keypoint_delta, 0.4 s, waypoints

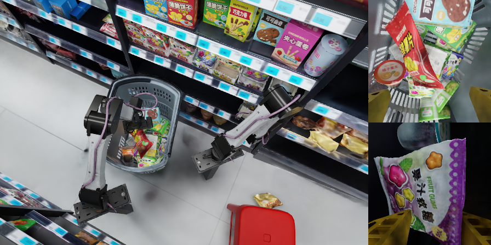R 348 1001 503, 18 40 90, 23 -91 36, 50. L -238 1166 463, 5 99 14, 97 -8 22, 93. Camera 865, 0 92 39, 100 0 0

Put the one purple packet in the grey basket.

R488490491512506484502571471 L449367525543479474533511525
